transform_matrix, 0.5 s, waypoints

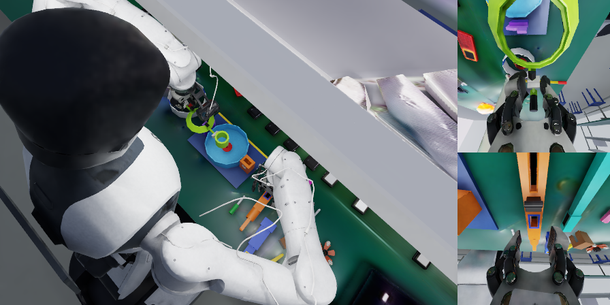R 319 -245 55, -14 -2 -99, 12 -99 1, 56. L 312 157 208, 0 10 -100, -100 1 0, 25. Camera 54 -318 1131, 24 25 -94, 71 -70 0
right matrix: 0.983 0.116 -0.142 0.319 0.114 -0.993 -0.024 -0.245 -0.144 0.008 -0.990 0.055; gripper: 0.056
left matrix: -0.013 -1.000 -0.001 0.312 -0.995 0.013 0.098 0.157 -0.098 0.002 -0.995 0.208; gripper: 0.025

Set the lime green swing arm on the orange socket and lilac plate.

right matrix: 0.983 0.116 -0.141 0.319 0.114 -0.993 -0.025 -0.245 -0.143 0.009 -0.990 0.054
left matrix: -0.013 -1.000 -0.002 0.352 -0.995 0.013 0.098 0.118 -0.098 0.003 -0.995 0.158; gripper: 0.000
